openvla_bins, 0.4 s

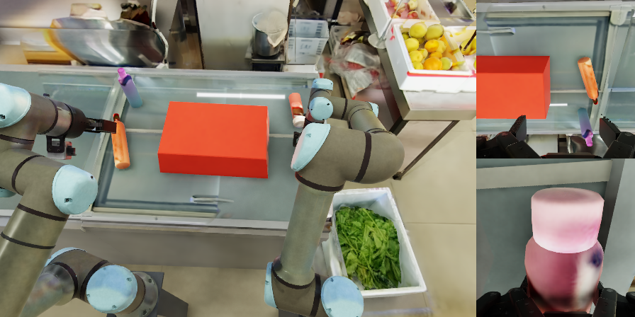R 296 -17 1219, -5 83 56, 99 10 -6, 69. L -384 -82 779, 5 2 100, -100 -5 5, 87. Camera 1056, 0 -53 -85

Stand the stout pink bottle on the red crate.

93 94 82 145 96 122 84 128 128 128 128 128 128 255
